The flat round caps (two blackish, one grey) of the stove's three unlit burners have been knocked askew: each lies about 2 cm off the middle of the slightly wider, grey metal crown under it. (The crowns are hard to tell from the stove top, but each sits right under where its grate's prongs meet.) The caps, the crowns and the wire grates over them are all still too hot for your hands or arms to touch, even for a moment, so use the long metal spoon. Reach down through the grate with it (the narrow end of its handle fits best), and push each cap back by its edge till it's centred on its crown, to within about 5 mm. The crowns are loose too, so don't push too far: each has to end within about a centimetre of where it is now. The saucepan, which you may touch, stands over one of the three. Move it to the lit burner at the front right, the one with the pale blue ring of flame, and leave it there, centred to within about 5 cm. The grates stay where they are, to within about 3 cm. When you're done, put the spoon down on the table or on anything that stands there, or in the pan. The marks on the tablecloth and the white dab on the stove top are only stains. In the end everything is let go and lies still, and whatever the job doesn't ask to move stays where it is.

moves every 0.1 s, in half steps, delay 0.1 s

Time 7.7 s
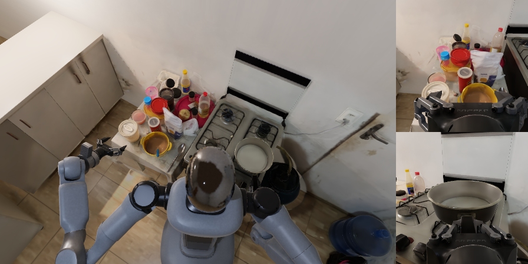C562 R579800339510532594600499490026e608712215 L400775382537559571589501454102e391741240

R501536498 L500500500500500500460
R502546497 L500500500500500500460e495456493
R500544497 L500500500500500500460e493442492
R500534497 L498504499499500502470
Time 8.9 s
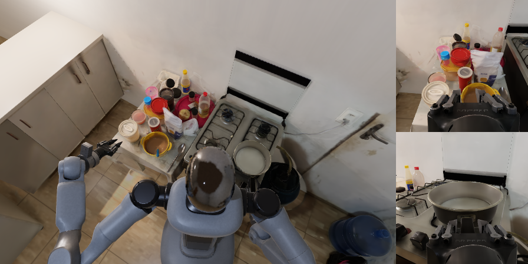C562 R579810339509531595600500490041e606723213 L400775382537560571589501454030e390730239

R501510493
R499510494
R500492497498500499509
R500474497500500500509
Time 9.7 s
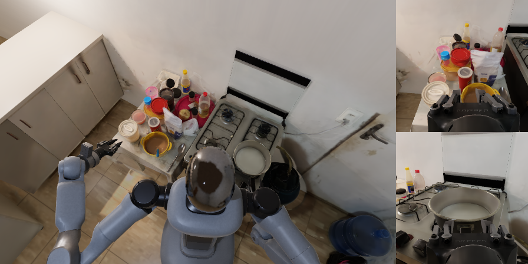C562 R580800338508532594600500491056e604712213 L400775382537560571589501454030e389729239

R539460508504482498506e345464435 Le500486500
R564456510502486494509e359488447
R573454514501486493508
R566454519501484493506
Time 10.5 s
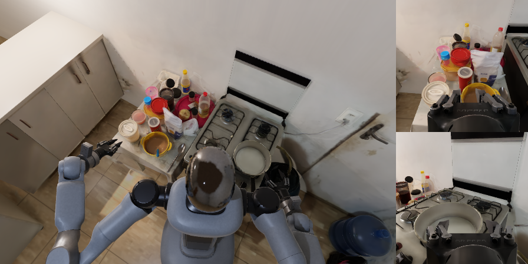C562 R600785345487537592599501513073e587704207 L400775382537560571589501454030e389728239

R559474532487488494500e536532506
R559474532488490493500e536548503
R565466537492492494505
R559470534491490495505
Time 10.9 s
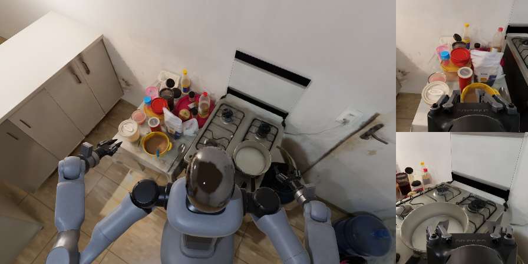C562 R611780351482546587598500520074e595709209 L400775382537560571589501454030e389728239

R554476528491492495500e549544519
R541482520492496497500e529558508
R534478522497498498500
R529484518497496498500
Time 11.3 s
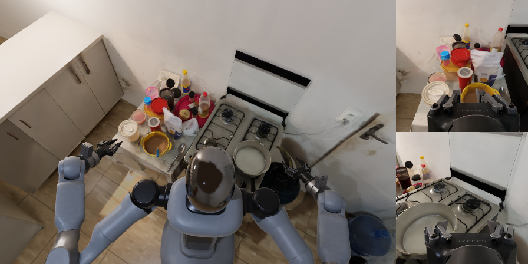C562 R620777356479553582597500525078e604716212 L400775382537560571589501454030e389728239

R524486514497496498500e524546511
R520492511496498499500e517558508
R517484514
R514490511498498499500
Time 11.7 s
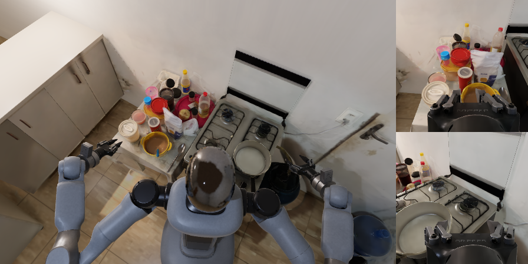C562 R624775358477555580596500527078e609723214 L401775382537560571589501454030e389728239

R512494507e514526508
R511494506e509530507
R509492507500498500500
R508494506
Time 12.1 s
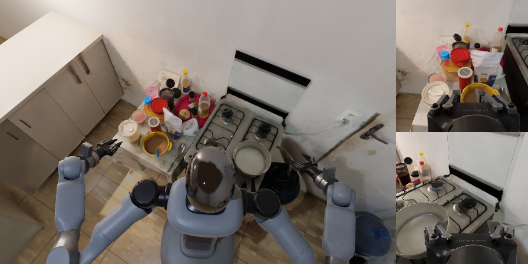C562 R627774360477556579596500528078e611726216 L400775382537560571589501454030e389728239

R511494506
R506498502
hold
hold
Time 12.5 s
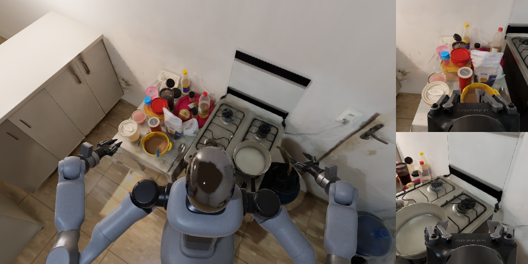C562 R628773360476557579596500529078e613726217 L400775382537560571589501454030e389727239

hold
L500502503e498500503
L506510512502506504500e487500513
L514520524503514510500e475502529
L519532533502520517500e462502544
L529538544504526521500e456502559
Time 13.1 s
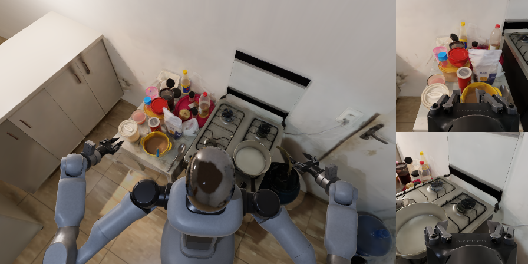C562 R628773360476557579596500529078e613726217 L403778386538561569585507447030e385727244

L542546554507532523500e449500574
L552552559507538526500e445500589
L565558559509546530500e445498605
L577560561511552534500e450496618
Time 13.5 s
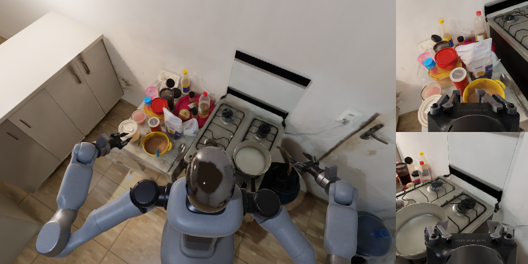C562 R628773360476557579596500529078e613726217 L412788397543565562565525428030e375727260

L590568556511558534500e454494632
L604570549513566536500e464492642
L609576536514570537500e477490648
L614576524515574535500e492486652
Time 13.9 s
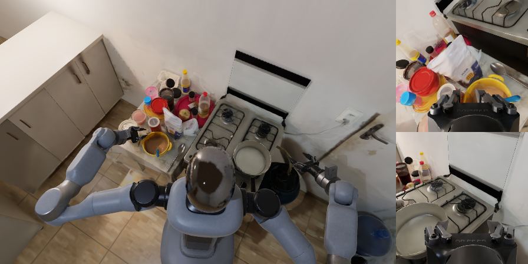C562 R628773360476557579596500529078e613726217 L433802408550573547517545412030e367725289

L615582507514580537500e505484657
L609588492514582537500e521482657
L600586480513584536500e536482654
L582584471511586537500e550476647
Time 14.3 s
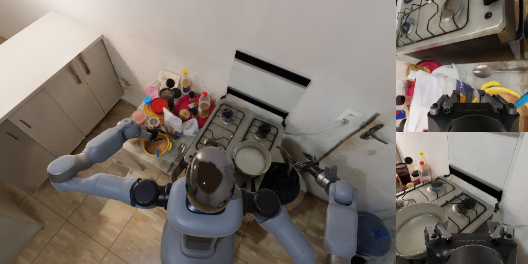C562 R628773360476557579596500529078e613726217 L457819408551582525453551428030e369722321

L567582467510586536500e563476639
L548580462508584535500e572476628
L526572464508580535500e577476612
L508564471508574535500e581476597
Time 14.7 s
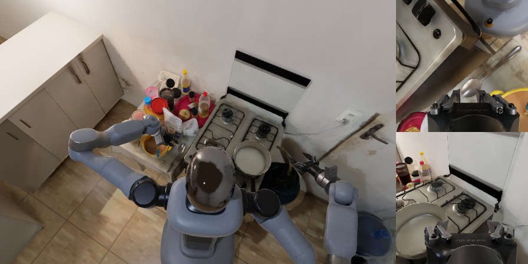C562 R628773360476557579596500529078e613726217 L471836400536593502409536477030e382717349

L497554478507570533500e584478587
L488544486505564532500e581482575
L482536496505554529500e575484560
L482526504503546525500e567486548
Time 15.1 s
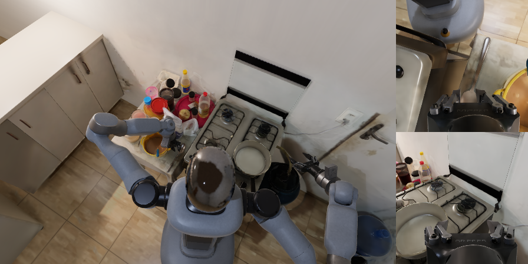C562 R628773360476557579596500529078e613726217 L471847395512599494405513527030e398713367

L481518508504536521500e554488535
L483510512503526515500e538490523
L487506507503514510500e521494512
L493502509502504504500e509496505
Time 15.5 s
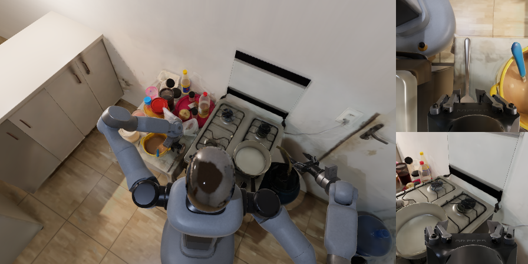C562 R628773360476557579596500529078e613726217 L468851395498600494413501550030e409711374

L495500506
L497498508
L498498506
L498498506
L498498503
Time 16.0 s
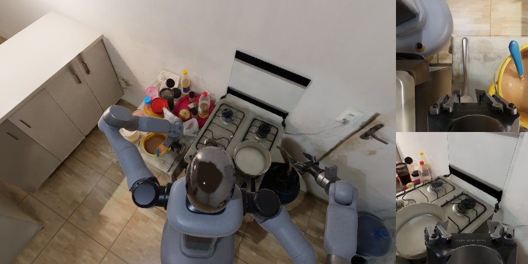C562 R628773360476557579596500529078e613726217 L468851395496600494414500551030e410711374

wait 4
L500504503499500502500
L502506504498500503500
L505508504498500506500e542484521
L506510502498500506500e549480521
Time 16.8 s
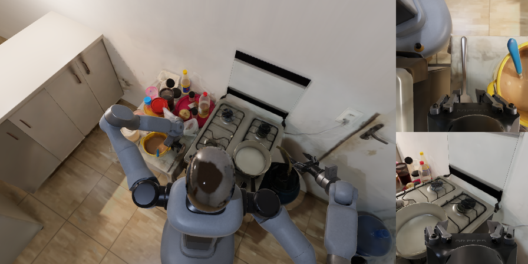C562 R628773360476557579596500529078e613726217 L468851396495600493414499550030e412711375

L505508507498500506500
L502508507
L503508505496500505500
L504510501496500505500e550484517
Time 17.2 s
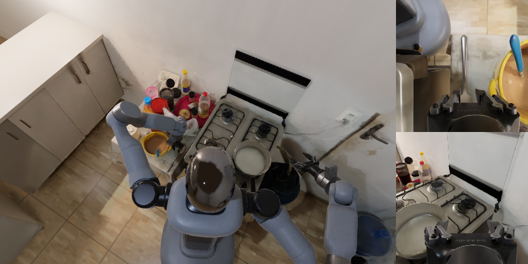C562 R628773360476557579596500529078e613726217 L469853397491599492414496550030e420708379

L506510505496500505500e558480518
L501506508
L501506508499498504495
L503508502496498505495e543494511
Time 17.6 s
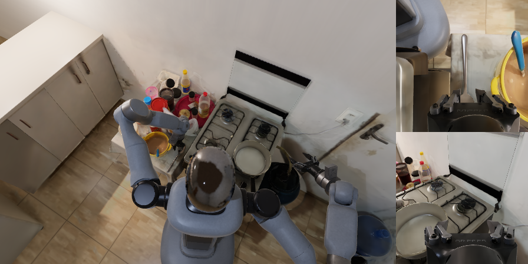C562 R628773360476557579596500529078e613726217 L470854398488599490414495550029e428706381

L504510501496500505500e550492511
L503508510498500506500
L504508508498498506500
L505510504498500506500
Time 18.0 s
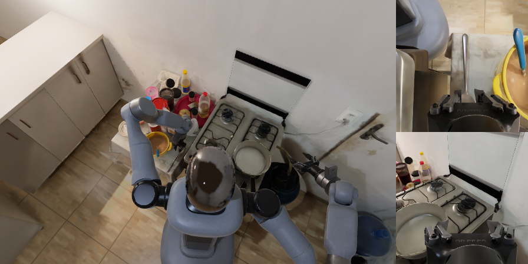C562 R628773360476557579596500529078e613726217 L470856399485598487413493549026e436706383

L504510501496500505500
L505510504496500505500e533504506
L503510505496500505500e533504506
L505508504
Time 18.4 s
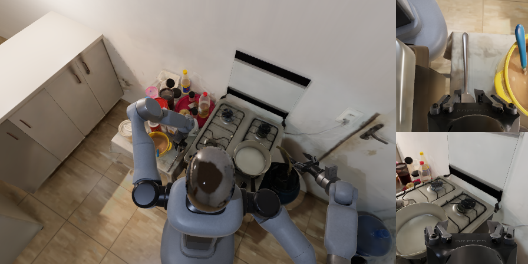C562 R628773360476557579596500529078e613726217 L471857400481597485414491550026e441707384

L502510501498498503500
L502512497
L503514500498500503500
L501512498496500505500
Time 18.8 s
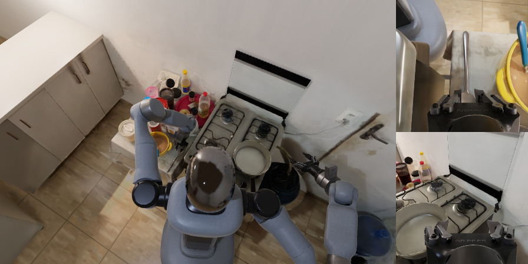C562 R628773360476557579596500529078e613726217 L472859400479596484414490549026e445709385

L503512500
L502512501499500504500
L500512500496500505500
L503510500
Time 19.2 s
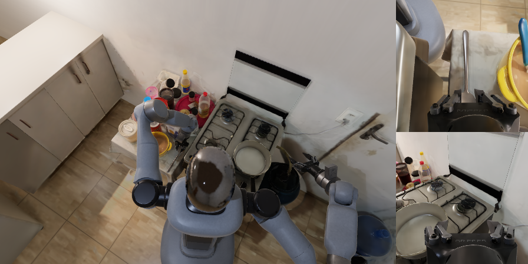C562 R628773360476557579596500529078e613726217 L472861401476595482414488549026e448712386

L500510500
L501512496
L499514494
L499514494
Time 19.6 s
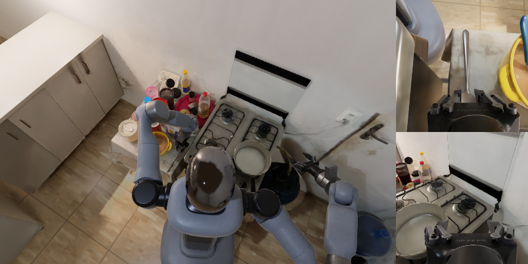C562 R628773360476557579596500529078e613726217 L472862401476595481414488549026e449714386

L498512496
L498512496
L500510497
L499510494
